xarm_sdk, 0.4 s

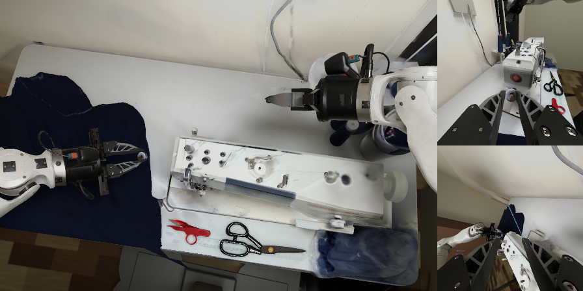R 453 -96 339, 9 88 -47, 40 -46 -79, 42. L 345 182 195, 35 -85 -40, -93 -36 -5, 18. Camera 164 -26 985, 28 4 -96, 14 -99 0
right.set_servo_cartesian([453.3, -96.2, 339.4, -120.6, -23.0, 7.4])
right.set_gripper_position(435)
left.set_servo_cartesian([344.5, 182.3, 195.2, -172.9, -66.2, -75.5])
left.set_gripper_position(188)

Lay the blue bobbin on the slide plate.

right.set_servo_cartesian([547.3, -233.7, 316.0, -166.5, -25.4, 34.1])
right.set_gripper_position(579)
left.set_servo_cartesian([329.2, 170.6, 95.5, -179.3, -44.0, -70.1])
left.set_gripper_position(55)
